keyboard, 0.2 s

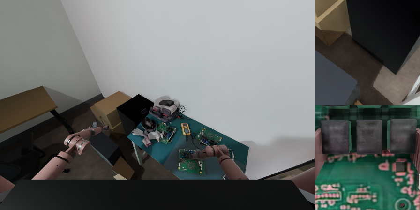R 307 921 343, 4 97 24, 98 1 -18, 53. L -442 726 517, 0 68 73, 100 -1 2, 81. Base. Camera 962, 0 68 73, 100 0 0

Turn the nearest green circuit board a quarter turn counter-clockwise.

R> a4 f2 w1 q15 x21
